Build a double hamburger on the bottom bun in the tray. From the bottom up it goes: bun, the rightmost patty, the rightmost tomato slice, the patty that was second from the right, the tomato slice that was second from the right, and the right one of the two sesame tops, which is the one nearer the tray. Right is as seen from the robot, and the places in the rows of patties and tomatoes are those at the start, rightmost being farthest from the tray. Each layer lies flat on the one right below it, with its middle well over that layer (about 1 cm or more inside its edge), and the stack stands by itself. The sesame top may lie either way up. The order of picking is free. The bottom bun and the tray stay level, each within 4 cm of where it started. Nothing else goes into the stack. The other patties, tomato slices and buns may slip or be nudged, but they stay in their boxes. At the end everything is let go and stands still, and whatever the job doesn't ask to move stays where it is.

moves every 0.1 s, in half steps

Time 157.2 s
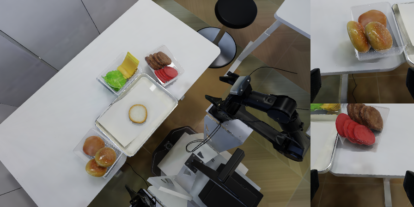C576 R559644303434556551563503578100 L466649197438560551567507574100

R491498508488504492500
R481496515475508487500
R470492521467512484500
R467488527466516482500
R463488531468520483500
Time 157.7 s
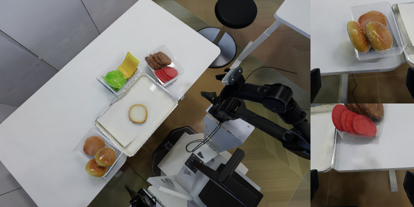C576 R554644306444571543569511572100 L466649197438560551567507574100

R463488533470522484500
R458490535471526486500
R453492534471528488500
R452492540474538489500
R453492547479540489500
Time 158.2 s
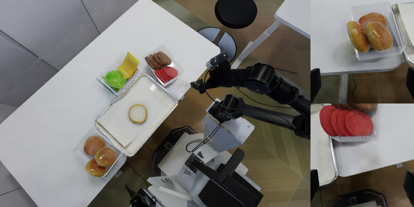C576 R545643313458584535582518554100 L466649197438560551567507574100

R452492545481540490500
R452494545482540492500
R451496544485542495500
R451498544487542498500
R448498547490544498500
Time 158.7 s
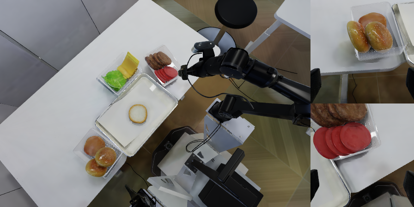C576 R535642321472590534595520525100 L466649197438560551567507574100

R446500548492544497500
R443502551493544498500
R443506553494544500500
R442508555496544501500
R440510553499546501500
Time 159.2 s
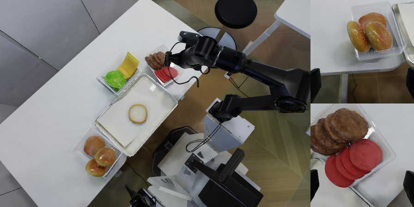C576 R522644331483592535598521494100 L466649197438560551567507574100

R442512552499546501500
R448514549500544503500
R467510535501530501500
R473510530501530501500
R473512527503530503500
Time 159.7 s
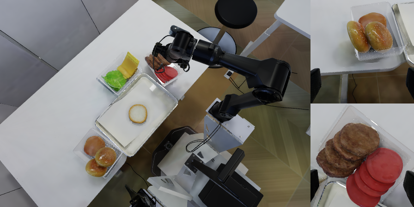C576 R512647339490592538592523469100 L466649197438560551567507574100

R476510524504528502500
R482514522504530502500
R488514519504530502500
R489512518504528502500
R496512514503524500500
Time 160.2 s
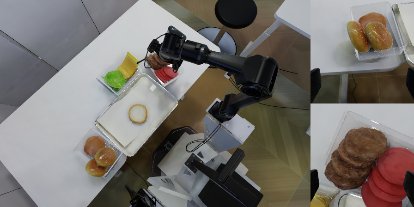C576 R508650342495591541583527451100 L466649197438560551567507574100

R501512513501522499500
R504514513503520497500
R504514513503520497500
R505512512503518497500
R504506507503512497500
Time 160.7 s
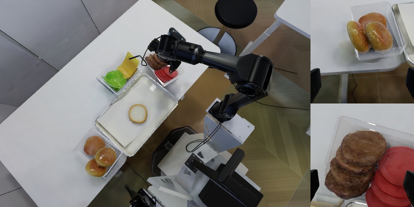C576 R509653343499591542575528440100 L466649197438560551567507574100

R503502506502506496500
R504500504
R504500504
R504500504
R504500504
R501500504
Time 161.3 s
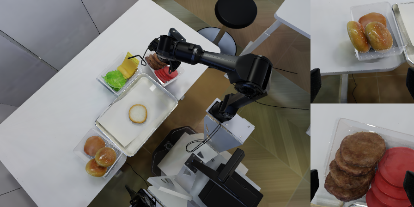C576 R509653344501591542574528439100 L466649197438560551567507574100

hold
hold
hold
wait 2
R502526511499500493500
R503554524499502487500
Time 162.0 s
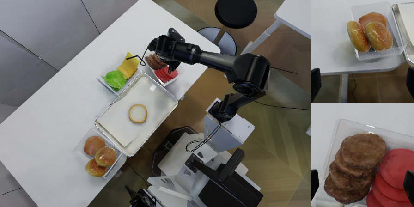C576 R509655345503591542575526440100 L466649197438560551567507574100

R503558527502500487500
R503558530502500490500
R503554527500500492500
R501550526500502492500
R503544521500502494500
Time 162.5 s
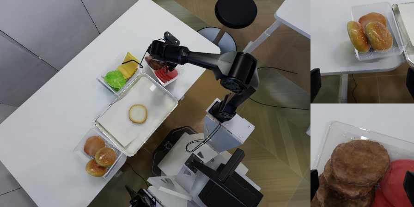C576 R509666349511590543578519440100 L466649197438560551567507574100

R503536519502502496500
R503530516
R505526514
R505524512
R505524512
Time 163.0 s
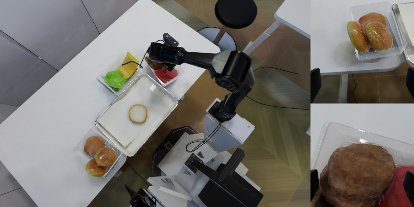C576 R509670352513589544578518440100 L466649197438560551567507574100

R507524510
R507524510
R504518507
R503512506
R503508503
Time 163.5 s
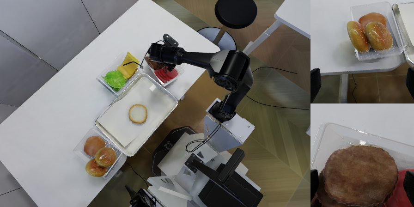C576 R509672353513589543578518440100 L466649197438560551567507574100

R503508503
R503508503
R503508503
R504506502
R504504502
hold
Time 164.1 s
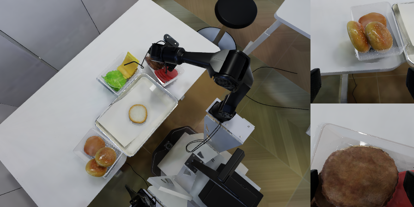C576 R510674353513589543577518439100 L466649197438560551567507574100

hold
hold
hold
R500498500500500500495
R500498500500500500495
R500498500500500500494
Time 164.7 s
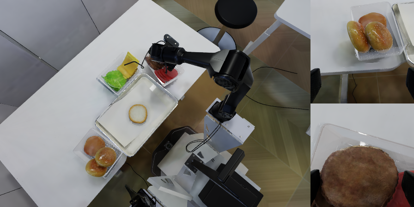C576 R510674353513589543577518439095 L466649197438560551567507574100

R500498500500500500494
R500498500500500500494
R500498500500500500494
R500498500500500500494
R500498500500500500495
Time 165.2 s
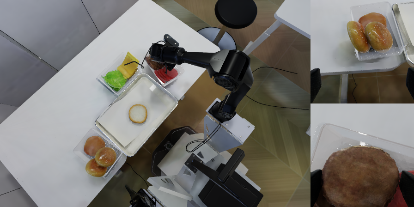C576 R510674353513589543577518439090 L466649197438560551567507574100

R500500500500500500495
R500500500500500500507
hold
hold
hold
R494456481500498506500
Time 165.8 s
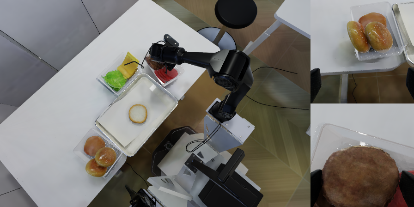C576 R510673353513589543577518439090 L466649197438560551567507574100

R489414464501496510500
R487384458505486520500
R482376459505478530500
R480410456506466527500
R476444449502458520500
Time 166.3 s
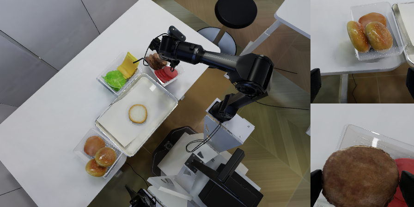C576 R509653347496588547580531449090 L466649197438560551567507574100

R472476439501452513500
R468488434501450510500
R468490432504450510500
R467490430504450510500
R467490430505450512500
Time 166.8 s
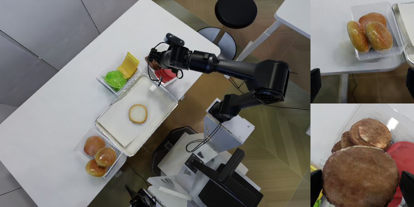C576 R505651335476587543590536477090 L466649197438560551567507574100

R467490430505450512500
R468492432508450512500
R467492433508450512500
R468492434509450513500
R470490436511450515500
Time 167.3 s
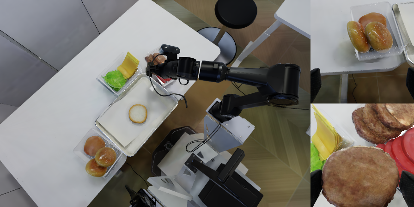C576 R500650322458583536590542510090 L466649197438560551567507574100

R471490437512452516500
R472490439513452518500
R472492442515452516500
R473492443516454518500
R473494446516454518500
